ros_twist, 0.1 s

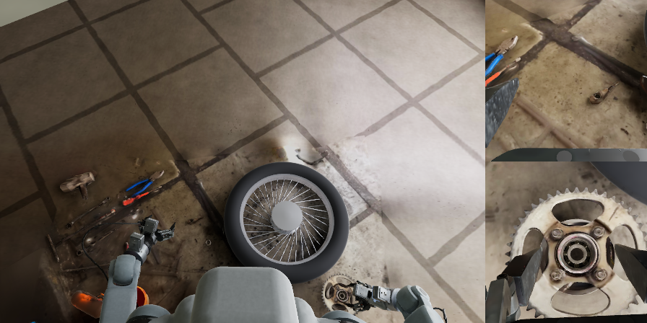R 160 -414 104, 13 48 -87, 97 -26 0, 68. L 419 337 235, 78 -20 -59, -26 -96 -2, 101. Camera 25 4 1541, 45 1 -89, 3 -100 0

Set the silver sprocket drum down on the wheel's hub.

right_twist: {linear: {x: -0.001, y: 0.004, z: -0.104}, angular: {x: 0.00, y: 0.00, z: 0.00}}
right_gripper: {position: 0.066}
left_twist: {linear: {x: 0.000, y: 0.000, z: 0.000}, angular: {x: 0.00, y: 0.00, z: 0.00}}
left_gripper: {position: 0.101}
